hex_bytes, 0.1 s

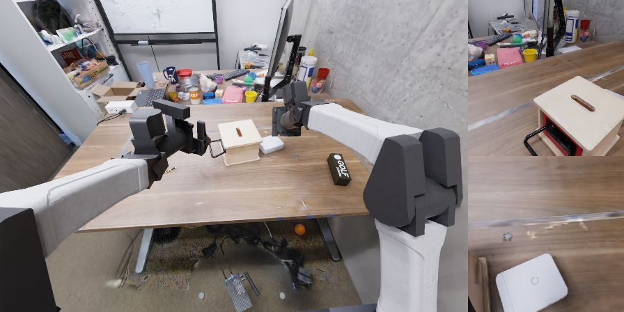R 183 433 522, 2 67 74, 100 0 -2, 49. L -118 368 429, 43 24 87, 90 0 -44, 72. Camera 542, -1 73 69, 100 1 0

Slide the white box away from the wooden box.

85C7EC86381F8607FC522800800800800800800038
